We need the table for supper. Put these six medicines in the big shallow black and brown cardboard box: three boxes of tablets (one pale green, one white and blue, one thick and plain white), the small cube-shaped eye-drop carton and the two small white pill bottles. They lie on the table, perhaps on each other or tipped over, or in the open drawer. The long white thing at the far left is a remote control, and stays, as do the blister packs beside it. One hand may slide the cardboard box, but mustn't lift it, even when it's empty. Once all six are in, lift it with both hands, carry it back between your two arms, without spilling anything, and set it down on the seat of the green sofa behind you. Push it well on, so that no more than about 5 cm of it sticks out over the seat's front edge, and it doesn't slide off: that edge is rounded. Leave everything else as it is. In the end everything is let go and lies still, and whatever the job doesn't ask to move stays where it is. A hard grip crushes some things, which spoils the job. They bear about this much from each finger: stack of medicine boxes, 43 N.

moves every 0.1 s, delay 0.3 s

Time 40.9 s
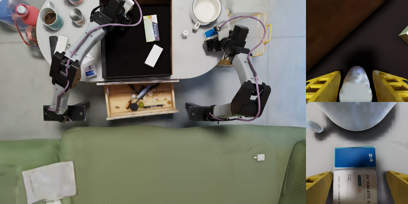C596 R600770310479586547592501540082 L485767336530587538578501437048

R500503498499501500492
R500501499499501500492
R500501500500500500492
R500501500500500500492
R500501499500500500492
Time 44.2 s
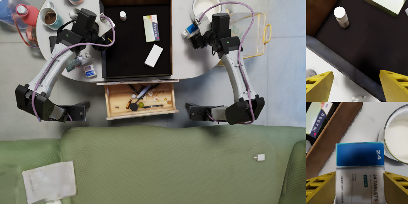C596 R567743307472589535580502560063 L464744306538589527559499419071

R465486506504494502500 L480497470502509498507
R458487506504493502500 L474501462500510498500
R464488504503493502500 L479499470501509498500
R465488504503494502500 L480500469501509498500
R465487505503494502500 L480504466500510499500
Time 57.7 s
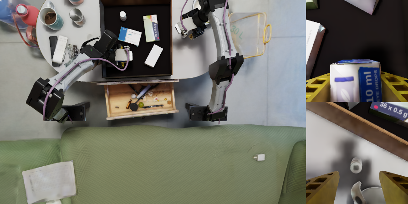C596 R564753312472594482451502587062 L485764286550587501503499400051

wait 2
R507505503 L500500500500500501520
R515511504 L500500500500500501520
R513520503 L500500500500500500513
R508526502
R499524502503499500500
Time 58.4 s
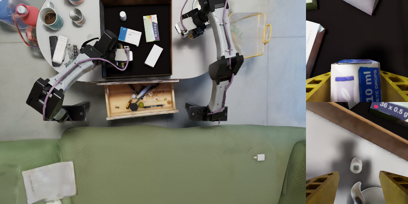C596 R564753312472594481451503587062 L485764286550587500502499400064

R495518504505498501500
R492511505507498502500
R492503506507498502500
R491500506507499502500
R491496506507499502500
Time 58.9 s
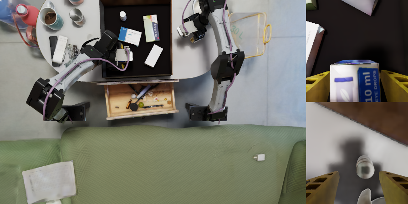C596 R568766310473593477452508587062 L485764286550587500502499400071

R492497503506499501500
R492497503505499501500
R493494504505499501500
R493494504505500501500
R494496502505500501500
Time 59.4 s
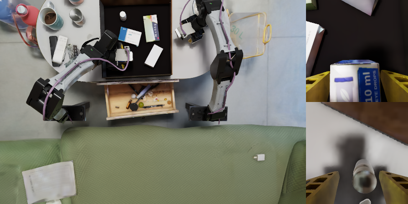C596 R567770310473594478451507587062 L485764286550587500502499400071

R494495502504500501495
R494492502504500501495
R495488505505500502492
R495488504505500502492
R495488504505500502492
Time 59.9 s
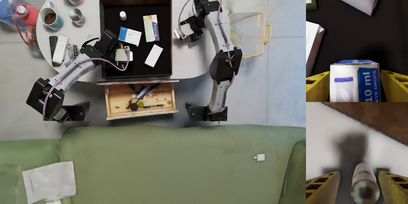C596 R566772310473594478451507587058 L485764286550587500502499400071

R495488504505500502492
R496489503504500501492
R496490502503500501492
R497494501502500501492
R499499500500500501492
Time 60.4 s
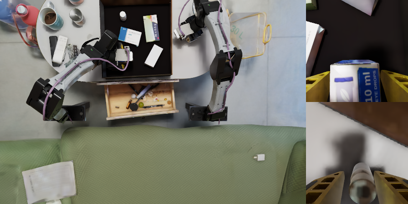C596 R566771310473594480451505587044 L485764286550587500502499400071

R500501499500500500492
R500501499499500500492
R500501499499500500492
R500500500500500500492
R500500500500500500495
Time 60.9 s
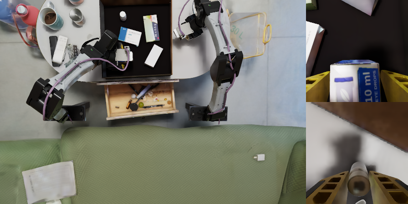C596 R565769311473594482451502587029 L485764286550587500502499400071

R500500500500500500495
R500500500500500500506
hold
hold
hold
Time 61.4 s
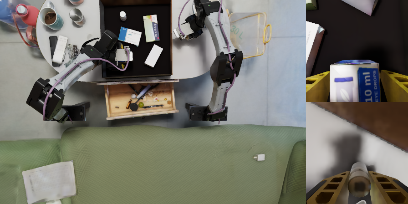C596 R565769311473594482451502587027 L485764286550587500502499400071

R495487497500501500500 L499488500500500502500
R489473495500503500500 L499476500
R482452491500504500500 L498458497501500504500
R476434489500505501500 L496443494503499505500
R475435485500506501500 L490445483504499508495
R476445480498507500500 L484454473504498510495
R478458476495507500500 L479467468502497513492
R485474483495506499500 L481480477501496511493
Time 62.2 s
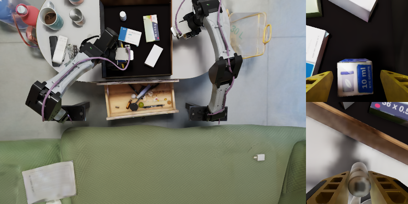C596 R559757310472595486453499588027 L486755285548588500501499400070

R481479483495507500500 L480488477501496511492
R475481481496508500500 L479491475503495511492
R467479479498509500500 L477492468503496511492
R473480484499507501500 L480494474503496509493
R472483485500508501500 L481496481503495508492
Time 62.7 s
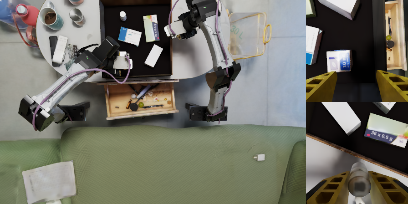C596 R550743305471595486459501591027 L482745275538592501500501400057

R471489486500509501500 L483498485503495508492
R465493484500510501500 L482499481503495508494
R471496488501507501500 L485497486503496506500
R469500489502508501500 L488496493503496504500
R468504491502509501500 L491495499503496503500
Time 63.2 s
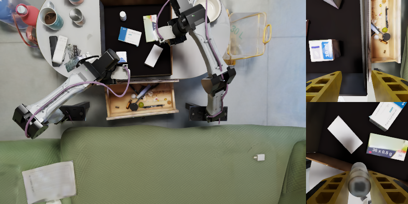C596 R536738296471595486466504594027 L477745264529596502501502400042

R463506489502510501500 L493496500503497502500
R470504494503508501500 L493496500502497502500
R472509495504508501500 L493496500502498502500
R473514497504509501500 L495496500502498501500
R469519495504510501500 L496497500
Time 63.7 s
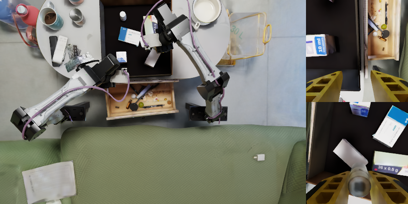C596 R523739289470594485472506596027 L475745262527596503502503400042

R473514499505507501500 L498499500
R473518500506507502500
R475522502506507502500
R476529501505508501500
R478521503505506502500
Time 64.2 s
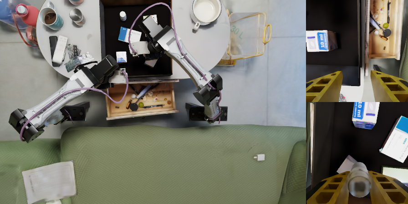C596 R513746282470595487479507597027 L474743262526597506504505400042

R479519506506505503500
R483520509505505502500
R486522508504504501500
R487521507504503501500
R491523507503503500500
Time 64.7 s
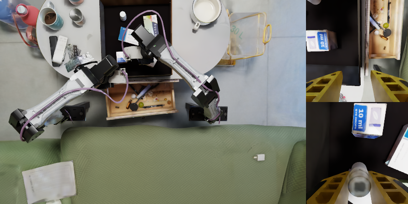C596 R506754279469595490485506599027 L474743262525597506504505400042

R494524507503502499500
R495522508503502499500
R495522508
R496523507
R496524507
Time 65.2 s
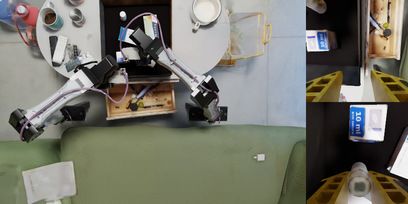C596 R503758279468594492487504599027 L474743262525597506504505400042

R497522506
R496519506
R497517506
R497516506
R497516506
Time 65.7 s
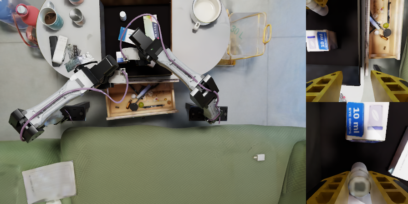C596 R503761279467594493488503599027 L474743262525597506504505400042

R498516505
R498514504
R499508503
R499502502
hold
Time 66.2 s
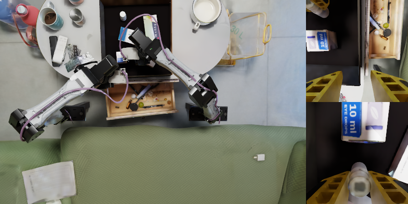C596 R503763280468595494488503599027 L474743262525597506504505400042

hold
hold
hold
R501500500499500500520
R501500500499499500520
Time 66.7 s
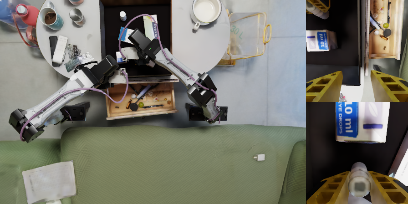C596 R502765281469595495488501599027 L474743262525597506504505400042

R500500500499499500512
hold
hold
hold
R504486500
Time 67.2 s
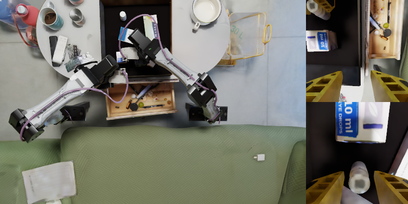C596 R502765281469595495488502599046 L474743262525597506504505400042

R507473501
R514456500
R519440498
R533436490502501502500
R542437481504502501500
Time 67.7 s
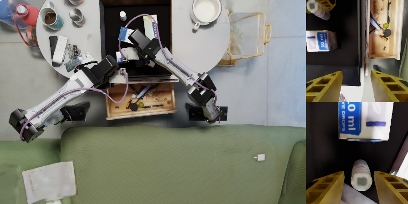C596 R503764280471595493488503599046 L474743262526596506504505400042

R547456471503502500500
R546477469503502497500
R541493474503503496500
R537498478504503496495
R532495483506503498495
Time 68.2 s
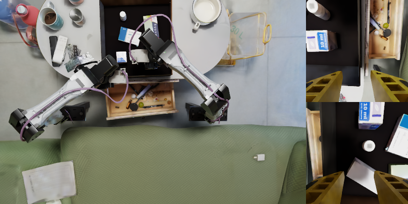C596 R515745274470595495489502599046 L474743262526597506504505400042

R527492487507503500500
R522491491507504501500
R514492496506503501500
R512494497505503501500
R511495497505503501500
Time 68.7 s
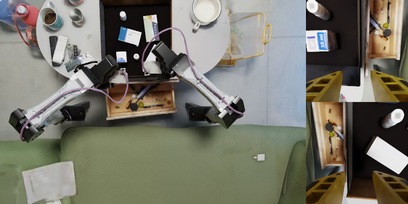C596 R529746263476597495490503600042 L474743262525597506504505400042

R513495496504503501500
R511494497505503501500
R510493498505503501500
R510495498504503501500
R510495498504503501500
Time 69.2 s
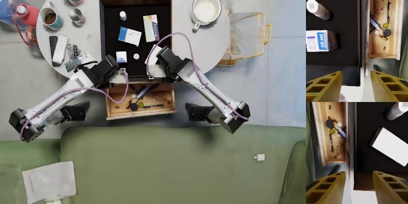C596 R533746260476597497492501600042 L474743262525597506504505400042

R509495499504502501500
R506494500504502501500
R504494502504502501500
R504495502504502501500
R504495502504502501500
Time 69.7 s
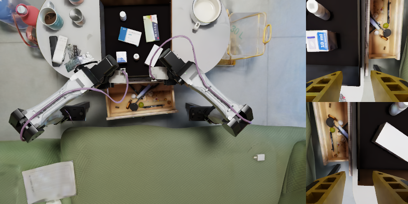C596 R536746258477597498493500600042 L474743262525597506504505400042

R504495502504502501500
R503495502503502501500
R501497502
hold
hold
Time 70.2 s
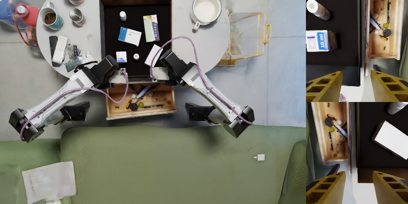C596 R537745258477597500494498600042 L474743262525597506504505400042

hold
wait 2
R497511499 L499511499
R494522498 L498523499
R493529499 L499529500
R489529500 L504527503
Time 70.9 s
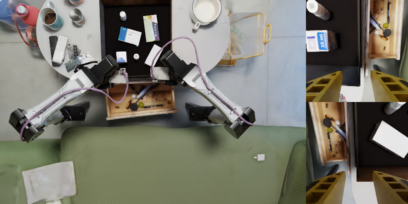C596 R537745259476597502495497600042 L474744262526597506504505400042

R487528503 L509522506
R487527503 L511519507502500498500
R489523503 L510514505502501498500
R490519502 L509512505502500498500
R491517502 L507510504
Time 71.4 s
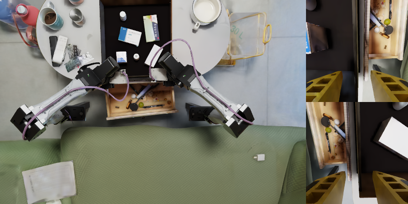C596 R535755258476597502496497600042 L473756261523597504504503400042

R493516501 L505509503
R494516500 L505508503
R495515499 L504508503
R496513499 L503506502
R496512498 L502505502
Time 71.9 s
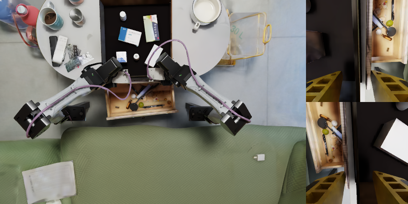C596 R533760259475597503496496600042 L475760262525597505503504400042

R496511498 L502504502
R497511498 L502504502
R497511498 L501504501
R498510498499499498460 L500503500500499500460
R499509498499499498460 L500501500500499500460
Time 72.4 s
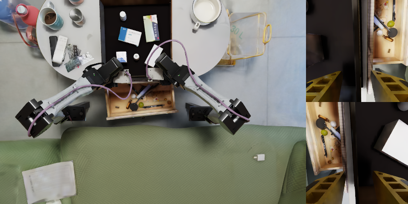C596 R532762260475597503496495600042 L476762263525597505503505400042

R499509497498499498482 L500501501500499500482
R498508500 L500500502
R499508500 L500500502
R499508501 L500500502
R499507501 L500500502
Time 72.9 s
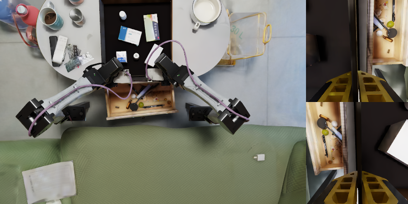C596 R532762259475597502495496600004 L476763262525597504503504400004

R499507500 L500500502
R499507500 L500500502
R499507500
R499507500
R499507500
R499507500
R499507500
R499492499500500499497 L500488499
R500476498 L500477498
R500465493 L500466492
R499456490 L499456489
R499459478503500502497 L498458477
R499465468504500502497 L499463468503500500497
